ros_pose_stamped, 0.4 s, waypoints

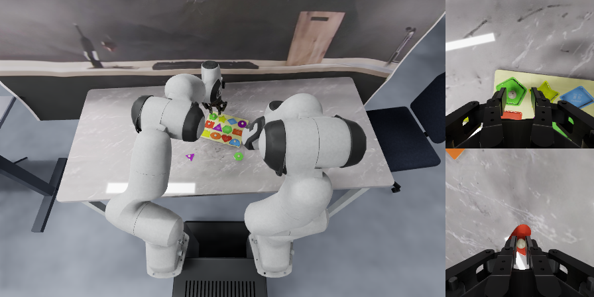R 391 -230 73, 2 1 -100, -92 40 -1, 12. L 644 19 44, 1 -2 -100, -21 -98 2, 34. Camera -198 -43 1121, 49 2 -87, -1 -100 -2
right_pose: {position: {x: 0.3911, y: -0.2298, z: 0.0729}, orientation: {x: -0.547, y: 0.837, z: -0.002, w: 0.008}}
right_gripper: {position: 0.0117}
left_pose: {position: {x: 0.6445, y: 0.0187, z: 0.0439}, orientation: {x: 0.995, y: -0.103, z: 0.004, w: 0.008}}
left_gripper: {position: 0.0340}

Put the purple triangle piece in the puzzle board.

right_pose: {position: {x: 0.4177, y: -0.1785, z: 0.0697}, orientation: {x: -0.823, y: 0.568, z: 0.001, w: 0.000}}
right_gripper: {position: 0.0000}
left_pose: {position: {x: 0.5670, y: 0.0603, z: 0.0668}, orientation: {x: 0.995, y: -0.102, z: -0.004, w: 0.000}}
left_gripper: {position: 0.0342}
